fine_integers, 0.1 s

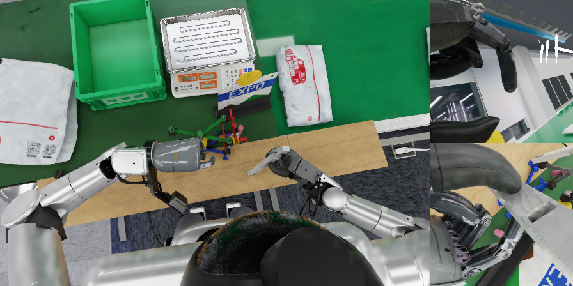R 253 -165 237, -3 99 -13, 95 -1 -31, 13, tips 63 144 96, 66 140 131, 26 100 80, 23 99 84, 8 124 87. L 266 14 342, 25 -77 -58, 29 63 -72, 25, tips 39 -134 111, 23 -138 146, -11 -109 87, -17 -111 85, -26 -133 88. Camera 155 10 1008, 22 -3 -98, -13 -99 0
25254,-16469,23729,-14298,-10694,-8939,1346,6253,14417,9600,6628,14026,13060,2609,10042,8046,2253,9877,8398,836,12413,8742,26565,1422,34209,2230,25019,-11896,2465,3936,-13362,11052,2271,-13768,14597,-1113,-10877,8671,-1719,-11134,8494,-2624,-13270,8812

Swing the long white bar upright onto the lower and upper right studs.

27580,-11885,20281,-14514,-11949,-10493,0,6260,14408,9618,6628,14027,13060,2608,10042,8045,2250,9878,8389,835,12414,8738,27194,6084,32567,-777,26662,-12396,2719,3910,-13408,10963,2271,-13768,14597,-1113,-10879,8661,-1719,-11134,8494,-2624,-13270,8812
